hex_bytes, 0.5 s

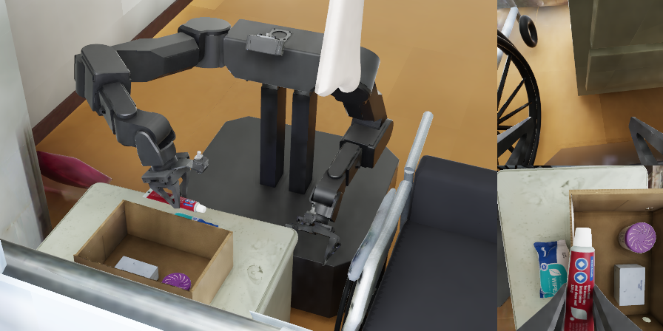R -151 1071 1278, 29 94 -18, -42 -4 -91, 25. L 153 1428 1476, -34 65 -69, -90 0 44, 99. Base. Camera 1230, 0 61 79, 100 0 0

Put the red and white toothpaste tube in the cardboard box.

836A71A468358337BACB980080080080080080002D800800800
